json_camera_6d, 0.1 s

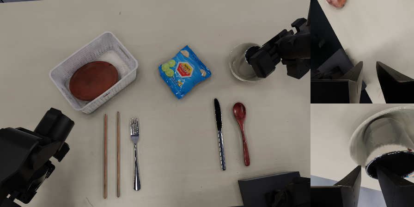R 302 -153 742, -31 -14 94, -77 61 -16, 22. L -283 178 598, -40 40 82, 43 -71 56, 19. Camera 769, 0 -26 -96
{"right": {"position": [0.302, -0.153, 0.742], "rotation": [0.556, 0.777, 0.297, -0.772, 0.614, -0.163], "gripper": 0.022}, "left": {"position": [-0.283, 0.178, 0.598], "rotation": [-0.806, -0.581, -0.112, 0.433, -0.708, 0.557], "gripper": 0.019}}

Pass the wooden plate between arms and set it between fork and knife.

{"right": {"position": [0.302, -0.153, 0.742], "rotation": [0.556, 0.777, 0.296, -0.772, 0.614, -0.163], "gripper": 0.022}, "left": {"position": [-0.283, 0.178, 0.598], "rotation": [-0.806, -0.581, -0.112, 0.433, -0.708, 0.559], "gripper": 0.019}}
